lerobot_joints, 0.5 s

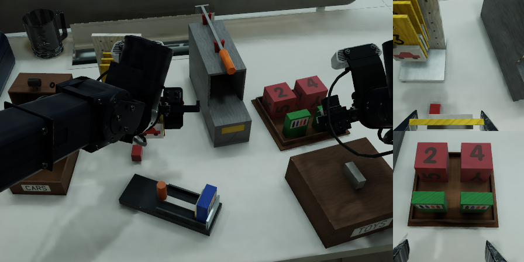R joints 3 85 58 -16 -5 -4, 417 -261 121, 69 12 -71, 17 -99 -1, 59. L joints -36 104 81 -20 -21 -17, 445 66 146, 74 -11 -66, -14 -99 1, 50. Camera -37 54 602, 67 -10 -73, -14 -99 0
{"right_j1.pos": 2.7, "right_j2.pos": 85.2, "right_j3.pos": 57.8, "right_j4.pos": -15.5, "right_j5.pos": -4.5, "right_j6.pos": -3.9, "right_grip.pos": 67, "left_j1.pos": -35.8, "left_j2.pos": 104.3, "left_j3.pos": 81.4, "left_j4.pos": -19.9, "left_j5.pos": -20.6, "left_j6.pos": -17.0, "left_grip.pos": 57}

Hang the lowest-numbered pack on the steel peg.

{"right_j1.pos": 2.7, "right_j2.pos": 85.2, "right_j3.pos": 57.8, "right_j4.pos": -15.5, "right_j5.pos": -4.5, "right_j6.pos": -3.9, "right_grip.pos": 68, "left_j1.pos": -25.3, "left_j2.pos": 102.7, "left_j3.pos": 79.3, "left_j4.pos": -16.1, "left_j5.pos": -12.6, "left_j6.pos": -8.9, "left_grip.pos": 8}
